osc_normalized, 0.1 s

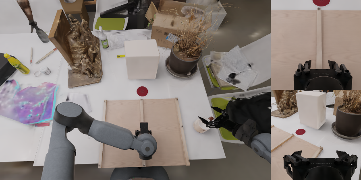R 417 -365 223, 69 49 -54, 58 -82 -1, 102. L 337 -15 67, 40 1 -92, 3 -100 1, 53. Camera 151 16 1000, 46 2 -89, 2 -100 -2

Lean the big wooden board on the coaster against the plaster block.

[-0.009, -0.011, 0.004, 0.000, 0.000, 0.000, -1.00, 0.013, -0.007, 0.010, -0.001, -0.011, -0.005, -0.05]
